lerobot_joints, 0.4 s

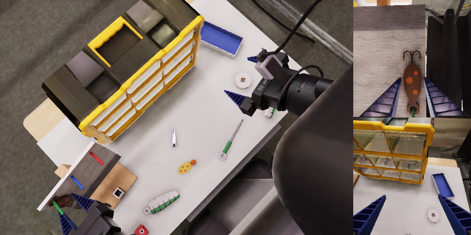R joints 47 -21 15 -144 -7 31 -88, 249 -208 266, 81 15 -57, 17 -99 -1, 103. L joints 27 40 -27 -118 116 -35 -6, 321 306 231, 88 12 -45, -13 99 0, 45. Camera 178 82 1016, 14 -14 -98, -71 -71 0
{"right_j1.pos": 47.0, "right_j2.pos": -21.2, "right_j3.pos": 14.7, "right_j4.pos": -143.5, "right_j5.pos": -7.4, "right_j6.pos": 31.1, "right_j7.pos": -88.3, "right_grip.pos": 100, "left_j1.pos": 26.8, "left_j2.pos": 39.9, "left_j3.pos": -26.9, "left_j4.pos": -118.1, "left_j5.pos": 116.2, "left_j6.pos": -35.0, "left_j7.pos": -6.4, "left_grip.pos": 43}

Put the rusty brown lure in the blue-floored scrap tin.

{"right_j1.pos": 47.0, "right_j2.pos": -21.2, "right_j3.pos": 14.7, "right_j4.pos": -143.5, "right_j5.pos": -7.4, "right_j6.pos": 31.1, "right_j7.pos": -88.3, "right_grip.pos": 100, "left_j1.pos": 26.7, "left_j2.pos": 39.8, "left_j3.pos": -26.8, "left_j4.pos": -118.0, "left_j5.pos": 116.2, "left_j6.pos": -34.9, "left_j7.pos": -6.3, "left_grip.pos": 0}
